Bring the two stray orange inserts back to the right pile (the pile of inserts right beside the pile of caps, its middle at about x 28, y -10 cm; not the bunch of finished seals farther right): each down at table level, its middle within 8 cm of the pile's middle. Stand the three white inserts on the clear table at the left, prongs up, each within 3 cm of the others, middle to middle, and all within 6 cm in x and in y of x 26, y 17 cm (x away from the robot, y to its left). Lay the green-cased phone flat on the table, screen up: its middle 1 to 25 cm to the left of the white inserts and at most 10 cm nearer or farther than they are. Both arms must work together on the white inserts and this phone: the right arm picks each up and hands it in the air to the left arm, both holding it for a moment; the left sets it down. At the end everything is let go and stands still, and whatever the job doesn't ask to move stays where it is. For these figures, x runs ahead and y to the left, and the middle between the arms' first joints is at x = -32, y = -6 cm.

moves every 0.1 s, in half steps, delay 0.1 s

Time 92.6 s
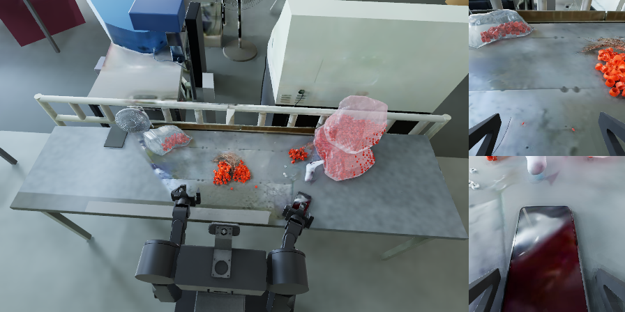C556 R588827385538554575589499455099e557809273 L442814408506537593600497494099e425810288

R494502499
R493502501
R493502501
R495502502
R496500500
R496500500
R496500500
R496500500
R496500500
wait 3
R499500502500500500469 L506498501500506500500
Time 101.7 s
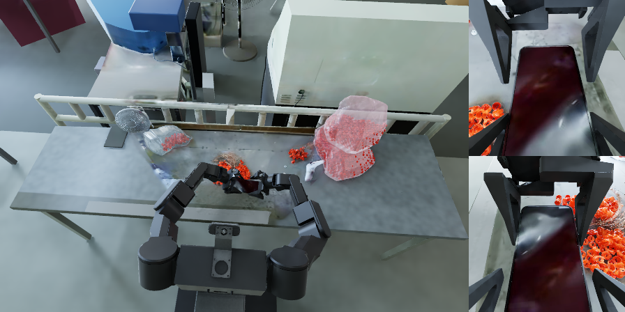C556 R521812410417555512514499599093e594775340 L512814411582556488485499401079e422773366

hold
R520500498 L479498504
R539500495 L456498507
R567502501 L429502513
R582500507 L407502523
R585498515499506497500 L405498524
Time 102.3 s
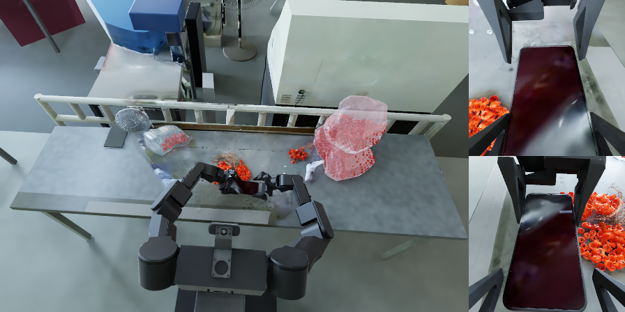C556 R527812408416554510512499599093e597773339 L506814410583554485483499401079e419772366

R562492518498506499500e528462506 L439492521
R543492521498516499500e528470495 L440492522503492499490e457474499
R536500513498520495500 L428494521503490499490e447474492
R532504503498520495500 L410500518502490505490
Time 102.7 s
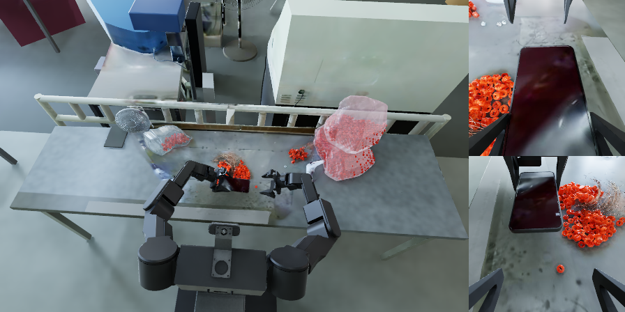C556 R537810412417554517519500598093e602768338 L495814413584553488486499401079e411770365

R523504497497520497500 L409498520501482503490
R520500500499520497500 L424492515501478498490
R523494503499522497500 L423490512501478498490
R514492502500512500500 L445500502500486500490
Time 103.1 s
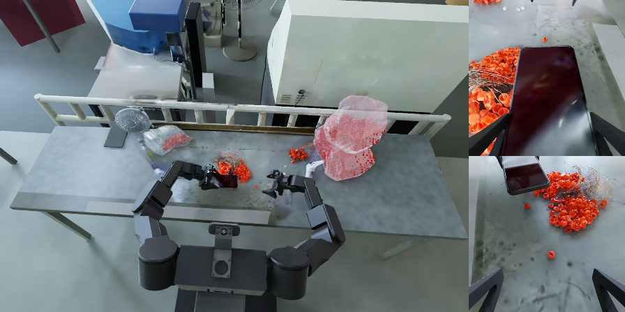C556 R542811413423557528535501594093e605769333 L479813417583555498498500400079e401767361

R516492503500512500500 L445498507502486501490
R521492511500520500500 L440492509503484499490
R525492508500522500500 L425488511502480496490
R521494502501514498500 L430494511501484498490
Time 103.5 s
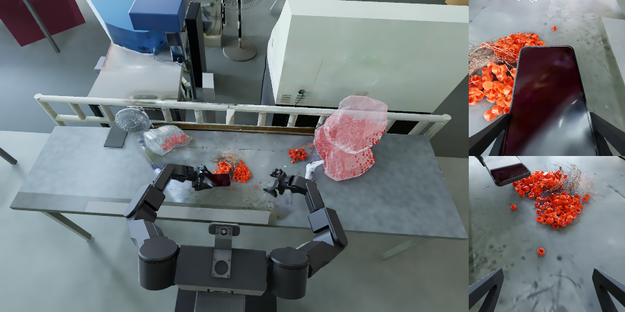C556 R545810416427558537546502589093e607770330 L469814419583555507509500400079e394768356

R517492505501514498500 L433498508500484500490
R520490513500518500500 L432496512502482501490
R526488511500520500500 L421494512501478498490
R523492508498516499500 L431494509500484500490
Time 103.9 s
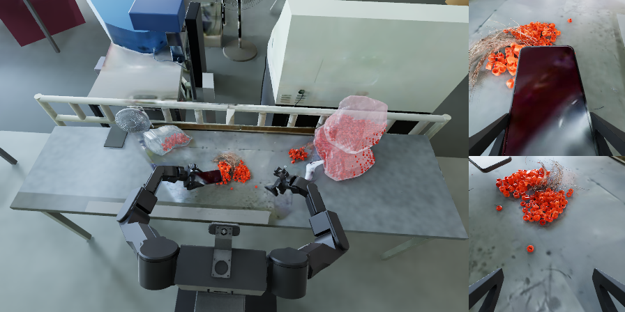C556 R549810418433559545557501582093e608771327 L457814421582555517520500402079e388767351

R519490506500514500500 L433494508502484501490
R523492512501520498500 L432496512500482500490
R526492511501522498500 L418492513501478498490
R518492503500514500500 L426496510500482500490
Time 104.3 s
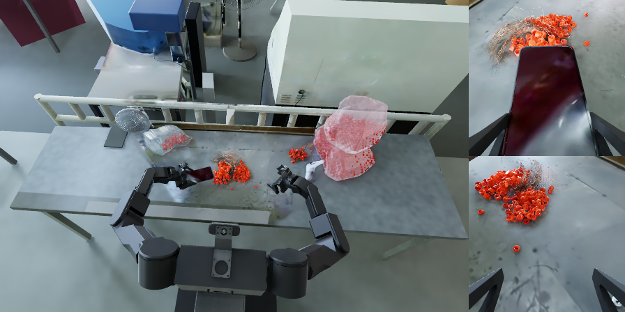C556 R553809421440560553567501574093e608772325 L446813424580555526531500405079e382766347

R517490505500514500500 L426498510500482500490
R522492509499520497500 L426498514501480498490
R522492509499522497500 L412498517500476500490
R511492505500512500500 L419502511497480501490
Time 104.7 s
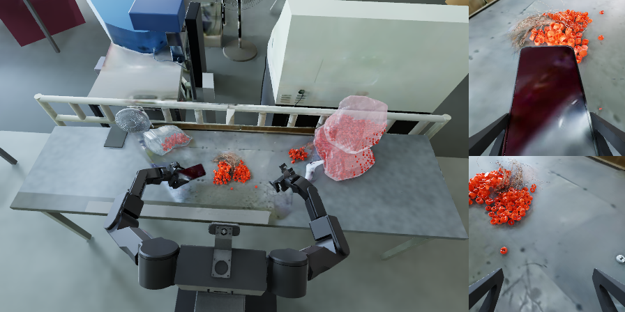C556 R557808423449562559577501564093e609773322 L435813426577554534541501409079e378764343

R508492506502512501500 L422500510497480501490
R513494510501520498500 L423498512500478500490
R513494510501522498500 L405498513500476500490
R500494504502512501500 L418500508499480502490
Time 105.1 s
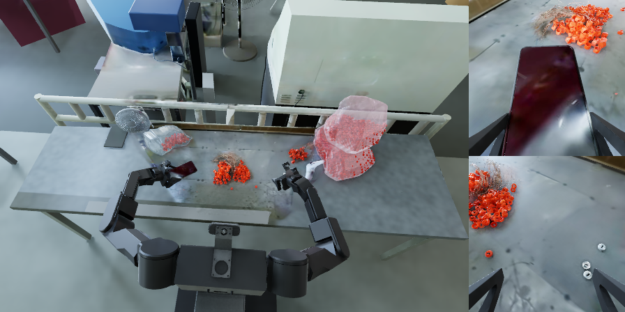C556 R562808425459564565585500553093e608774321 L424813428572554543551500414079e375762340

R514496519501512503500 L420508509499476502490
R534500532499516502500 L424514509498474499490
R537500531499516502500 L435514505498478499490
R537504531500514500500 L444524504500486500490
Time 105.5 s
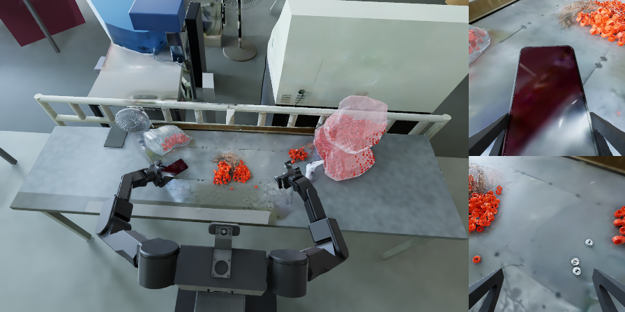C556 R566808427465564569589500546093e608775321 L412815431565555552562500422079e373762337

R528508527500510500500 L458528502500494500490
R526514526497510501500 L462540501497494503490
R521512522499508502500 L475526509
R515508520499506502500 L488520508
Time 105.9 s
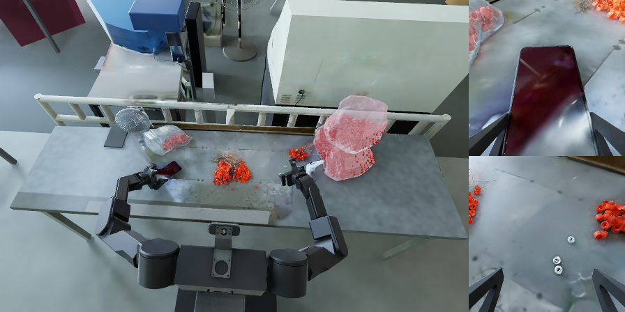C556 R572809431470565570592499540093e608775323 L404821430562555555566501425079e373762337

R509508515 L489514506
R504506515 L488512503
R502510512 L490512502
R502514510 L495514502
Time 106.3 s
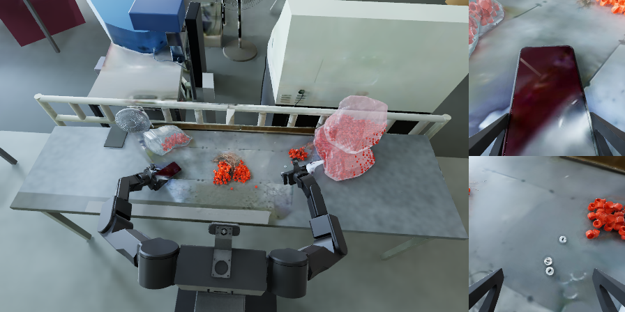C556 R575810433472565571593499538093e607774324 L403824431562555555566500425079e375762339

R502514510 L495514502
R500514511 L494512504
R496510509 L494506504
R493506506 L494500504
